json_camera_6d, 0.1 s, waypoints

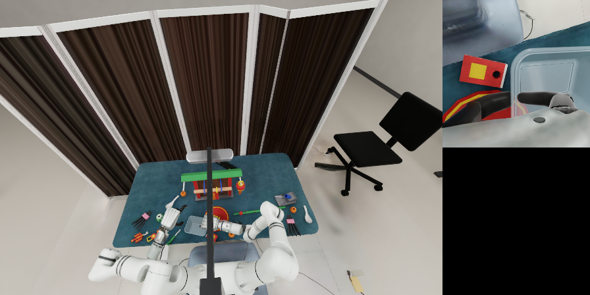R -97 526 1117, -24 72 65, -95 -32 0, 4, tips 3 108 100, -9 113 133, -14 82 80, -29 82 69, -48 84 66. L -219 394 1011, 61 18 77, 21 -98 6, 86, tips -1 74 130, 10 150 140, 14 82 76, 29 81 63, 47 85 58. Camera 1255, -4 -69 -73
{"right": {"position": [-0.097, 0.526, 1.117], "rotation": [-0.211, 0.615, -0.760, -0.947, -0.321, 0.004], "gripper": 0.004, "thumb": [0.003, 0.108, 0.100], "index": [-0.009, 0.113, 0.133], "middle": [-0.014, 0.082, 0.080], "ring": [-0.029, 0.082, 0.069], "little": [-0.048, 0.084, 0.066]}, "left": {"position": [-0.219, 0.394, 1.011], "rotation": [-0.763, -0.125, 0.634, 0.210, -0.976, 0.059], "gripper": 0.086, "thumb": [-0.001, 0.074, 0.130], "index": [0.010, 0.150, 0.140], "middle": [0.014, 0.082, 0.076], "ring": [0.029, 0.081, 0.063], "little": [0.047, 0.085, 0.058]}}

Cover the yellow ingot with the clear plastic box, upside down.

{"right": {"position": [-0.059, 0.518, 1.105], "rotation": [-0.405, 0.449, -0.797, -0.870, -0.459, 0.183], "gripper": 0.000, "thumb": [0.003, 0.108, 0.100], "index": [-0.009, 0.113, 0.133], "middle": [-0.014, 0.082, 0.080], "ring": [-0.029, 0.082, 0.069], "little": [-0.048, 0.084, 0.066]}, "left": {"position": [-0.178, 0.393, 1.029], "rotation": [-0.732, -0.357, 0.581, 0.402, -0.914, -0.056], "gripper": 0.095, "thumb": [-0.001, 0.073, 0.131], "index": [0.010, 0.152, 0.139], "middle": [0.014, 0.082, 0.076], "ring": [0.029, 0.081, 0.063], "little": [0.047, 0.085, 0.058]}}
